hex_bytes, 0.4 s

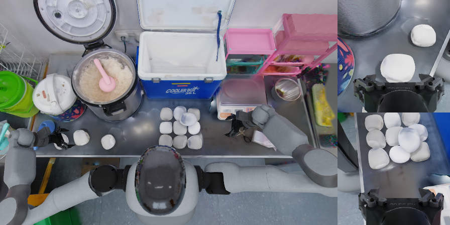R 346 1124 303, -33 94 7, 18 -1 98, 93. L -577 1202 256, 37 90 23, 52 1 -86, 102. Camera 1308, 1 94 33, 100 -1 0

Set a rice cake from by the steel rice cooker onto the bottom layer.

8008008008008008001867F880EA367DC7DC821000
